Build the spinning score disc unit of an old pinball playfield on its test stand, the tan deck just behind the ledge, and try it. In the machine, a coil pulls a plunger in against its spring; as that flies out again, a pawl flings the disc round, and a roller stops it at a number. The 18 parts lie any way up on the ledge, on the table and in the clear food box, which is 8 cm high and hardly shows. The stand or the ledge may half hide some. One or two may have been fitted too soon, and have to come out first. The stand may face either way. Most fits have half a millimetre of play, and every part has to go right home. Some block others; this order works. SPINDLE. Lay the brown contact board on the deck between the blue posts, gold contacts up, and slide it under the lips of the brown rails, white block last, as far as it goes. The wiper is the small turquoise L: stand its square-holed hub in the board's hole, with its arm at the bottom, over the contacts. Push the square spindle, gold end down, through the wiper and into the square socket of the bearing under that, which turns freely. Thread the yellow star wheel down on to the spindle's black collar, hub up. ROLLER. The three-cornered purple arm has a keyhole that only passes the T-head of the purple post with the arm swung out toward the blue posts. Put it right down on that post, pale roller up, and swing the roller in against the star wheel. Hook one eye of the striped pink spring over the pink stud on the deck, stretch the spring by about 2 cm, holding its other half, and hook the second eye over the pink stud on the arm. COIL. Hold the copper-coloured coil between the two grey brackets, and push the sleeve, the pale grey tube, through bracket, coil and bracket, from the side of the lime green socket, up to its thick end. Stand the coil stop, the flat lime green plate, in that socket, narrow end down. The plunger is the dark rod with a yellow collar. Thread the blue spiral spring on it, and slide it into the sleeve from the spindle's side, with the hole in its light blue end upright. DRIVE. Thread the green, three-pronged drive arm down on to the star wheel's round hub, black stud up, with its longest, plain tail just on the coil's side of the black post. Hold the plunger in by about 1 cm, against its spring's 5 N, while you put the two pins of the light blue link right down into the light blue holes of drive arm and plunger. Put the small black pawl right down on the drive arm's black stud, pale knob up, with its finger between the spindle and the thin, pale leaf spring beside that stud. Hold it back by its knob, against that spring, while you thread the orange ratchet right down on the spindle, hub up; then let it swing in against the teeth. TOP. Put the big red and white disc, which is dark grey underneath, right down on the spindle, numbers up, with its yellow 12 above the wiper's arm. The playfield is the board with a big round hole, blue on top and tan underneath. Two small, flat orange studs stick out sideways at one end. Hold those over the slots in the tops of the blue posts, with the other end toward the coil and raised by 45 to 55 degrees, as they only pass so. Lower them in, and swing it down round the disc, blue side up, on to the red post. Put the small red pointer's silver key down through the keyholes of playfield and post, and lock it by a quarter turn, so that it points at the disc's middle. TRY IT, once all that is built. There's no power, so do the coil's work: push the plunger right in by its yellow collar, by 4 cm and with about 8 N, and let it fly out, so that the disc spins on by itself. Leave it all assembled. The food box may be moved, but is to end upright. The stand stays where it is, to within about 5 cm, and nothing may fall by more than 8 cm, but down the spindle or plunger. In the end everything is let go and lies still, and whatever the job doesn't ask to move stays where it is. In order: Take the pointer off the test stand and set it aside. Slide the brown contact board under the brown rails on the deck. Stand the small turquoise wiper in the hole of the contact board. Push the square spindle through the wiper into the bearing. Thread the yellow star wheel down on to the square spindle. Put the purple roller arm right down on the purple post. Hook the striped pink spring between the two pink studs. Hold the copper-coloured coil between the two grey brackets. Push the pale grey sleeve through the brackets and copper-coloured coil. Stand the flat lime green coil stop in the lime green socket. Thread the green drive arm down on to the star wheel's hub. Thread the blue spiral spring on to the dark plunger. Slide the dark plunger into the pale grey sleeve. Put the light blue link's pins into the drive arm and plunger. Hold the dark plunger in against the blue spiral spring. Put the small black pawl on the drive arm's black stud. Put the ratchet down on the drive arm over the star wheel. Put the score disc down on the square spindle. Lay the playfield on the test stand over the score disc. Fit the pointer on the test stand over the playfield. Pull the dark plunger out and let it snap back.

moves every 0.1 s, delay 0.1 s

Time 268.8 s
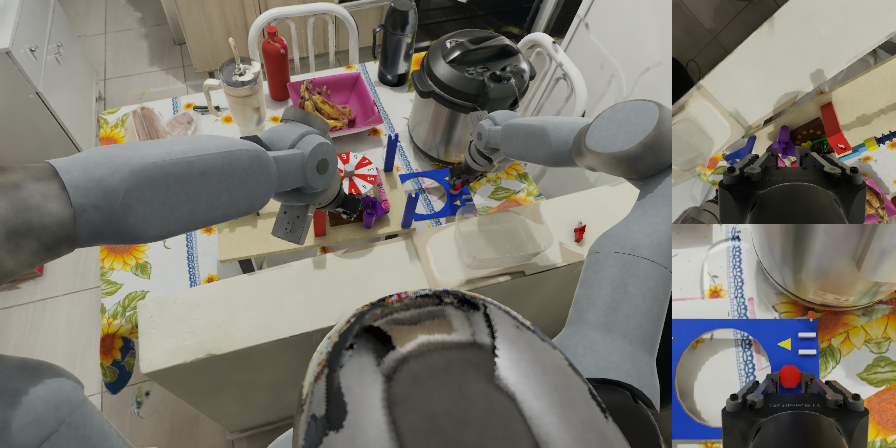C558 R582740429495596527599501515026e604608344 L508670360522590537406509533021e431556281

L501497465502475498500e504491486
L503497462502476497500
L503496464504477497500
L501497469504480497500e506496494
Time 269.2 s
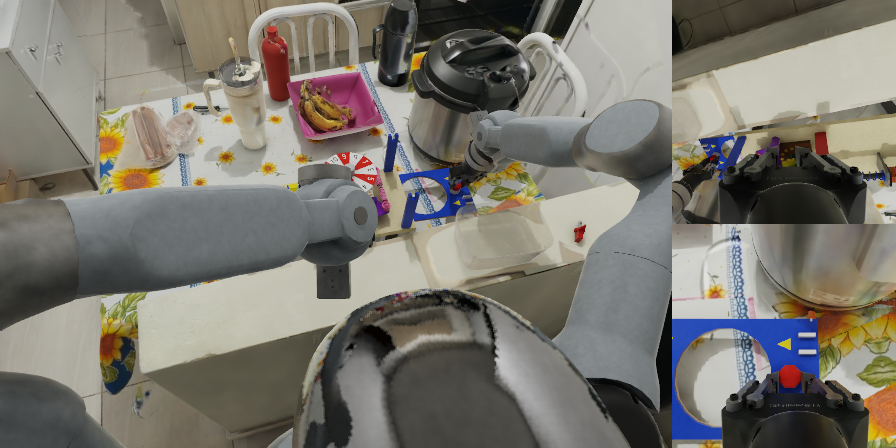C558 R582740429495596527599501515026e604608344 L509668346510588547401513497021e435551275

L501498474503484497500e501501503
L503499481501489497500
L502499488501493499500
L500498495501496499500e499502504
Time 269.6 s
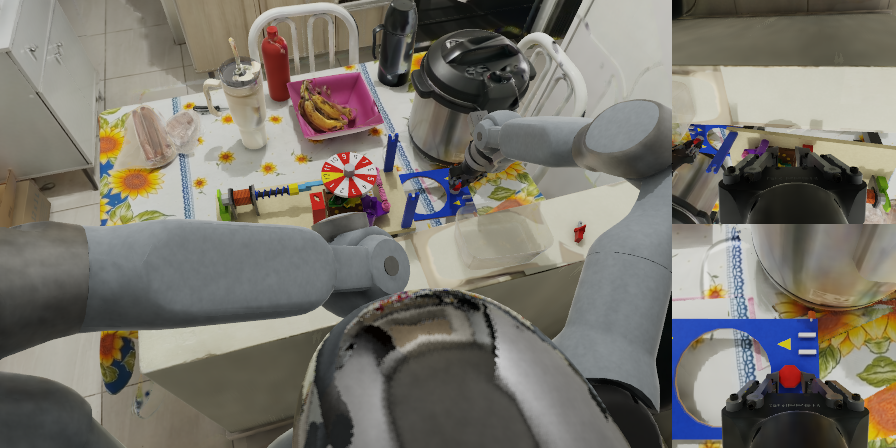C558 R582740429495596527599501515026e604608344 L510668339504586550404516479021e437550274

L500498498e496503505
hold
hold
hold
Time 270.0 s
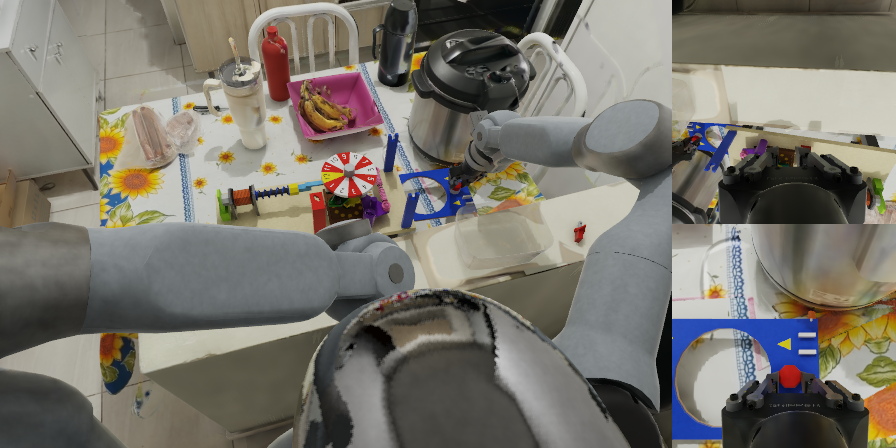C558 R582740429495596527599501515026e604606343 L510668338504586551404517478021e437551275

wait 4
R500487497
R500473493
R500462496506498497490
R499461497511495494490e507463481
R496465499514488492490e502465483
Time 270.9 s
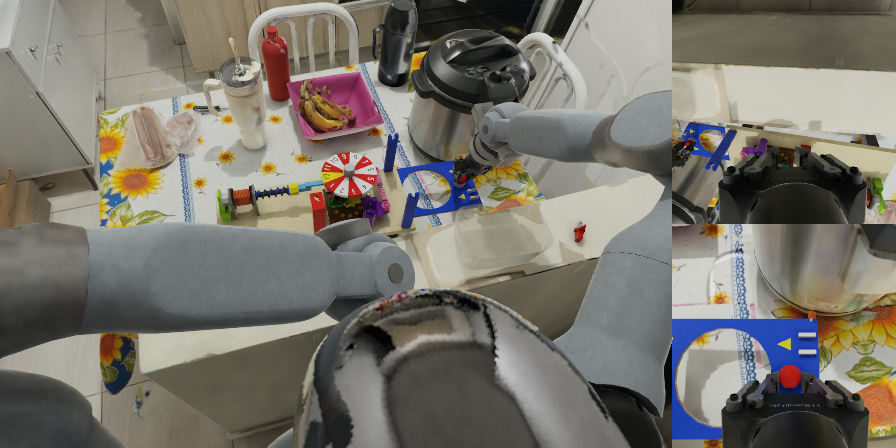C558 R583728427498594534598496518026e607598338 L510668338504586551404517478021e437551275

R496468502515483488490
R494470503514482487490
R492469503513482486490
R493468504512481485490
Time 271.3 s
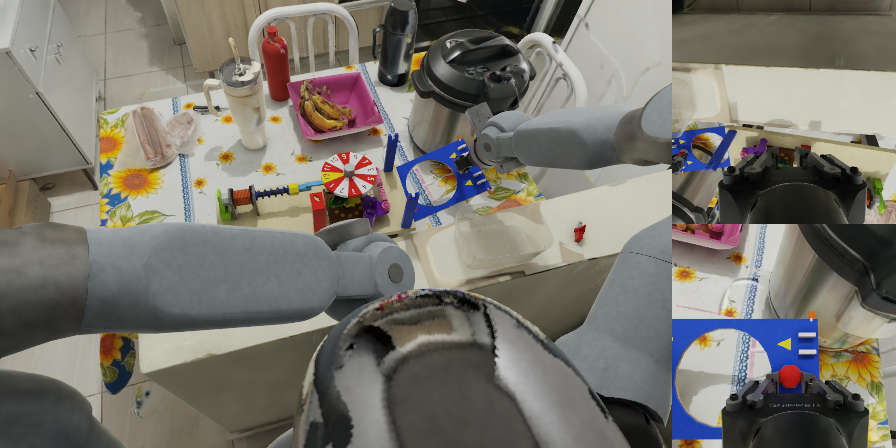C558 R582717429502586551590476536026e607588333 L510668338504586551404517478021e437551275

R493468504511481485490e496480488
R494467504510481484490e495481489
R493467503509481483490
R491466502508482482490
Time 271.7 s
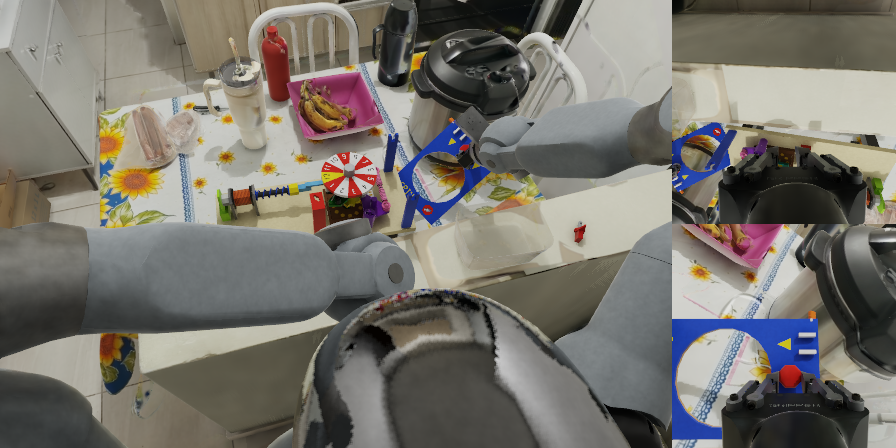C558 R580702431504575566566448554026e604578328 L510668338504586551404517478021e437551275

R491466502507482482490
R491466501507481481490
R492466500506482481490e486478486
R491467497505482481490e486478484
